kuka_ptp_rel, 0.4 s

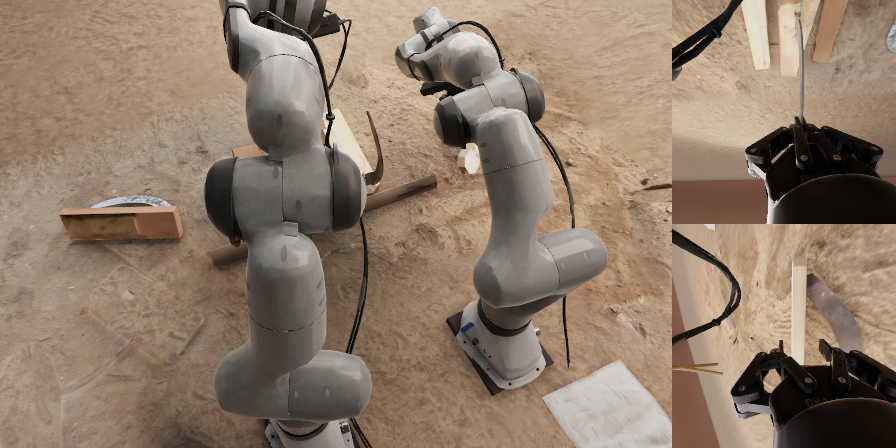R joints -7 58 -17 -62 -14 87 42, 558 -551 91, -62 -27 -74, 61 42 -67, 64. L joints -27 22 3 -77 11 127 -25, 734 -43 441, 50 -2 -87, 5 100 0, 4. Camera -182 255 1132, 47 -22 -86, -42 -91 0

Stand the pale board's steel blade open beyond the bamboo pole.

R: GRIP(63.8)
L: GRIP(0.2)
